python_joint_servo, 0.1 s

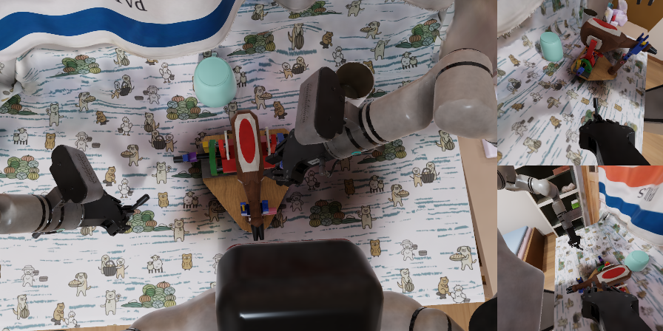R joints 48 80 -103 -108 -84 -84 -189, 253 -22 246, -7 60 -79, 95 -21 -24, 21. L joints -4 -53 120 108 81 54 -135, 212 255 97, 8 -43 -90, -87 -47 15, 4. Camera 109 28 964, 20 -1 -98, -7 -100 0
right.servo_j([0.833, 1.403, -1.793, -1.883, -1.469, -1.463, -3.305])
right.gripper.move(0.021)
left.servo_j([-0.074, -0.925, 2.096, 1.888, 1.413, 0.936, -2.363])
left.gripper.move(0.004)

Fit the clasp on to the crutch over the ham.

right.servo_j([1.171, 1.500, -1.926, -1.894, -1.599, -1.478, -3.151])
right.gripper.move(0.020)
left.servo_j([-0.091, -1.012, 2.015, 1.842, 1.256, 1.019, -2.130])
left.gripper.move(0.000)
